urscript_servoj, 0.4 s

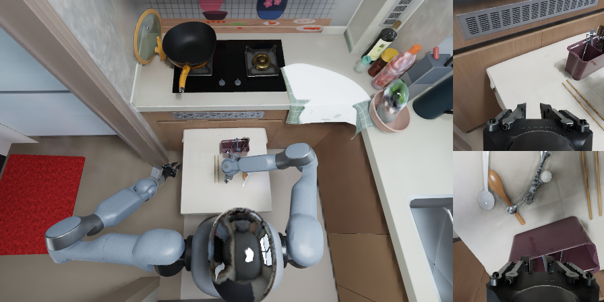R joints 15 75 -91 88 -37 -26 -63, 501 -60 146, 48 -18 -86, 34 94 -1, 23. L joints 8 -7 67 -108 -71 3 -4, 437 300 215, 62 -35 -71, -49 -87 0, 23. Camera 64 31 1416, 35 -2 -94, -3 -100 1
servoj([0.2686, 1.3083, -1.5870, 1.5397, -0.6531, -0.4478, -1.1020]) # right
rq_move(198) # right
servoj([0.1477, -0.1250, 1.1738, -1.8791, -1.2322, 0.0500, -0.0670]) # left
rq_move(199) # left

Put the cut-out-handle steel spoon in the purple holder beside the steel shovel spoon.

servoj([0.1691, 1.3330, -1.4968, 1.5440, -0.6221, -0.5137, -1.1789]) # right
rq_move(185) # right
rq_move(197) # left
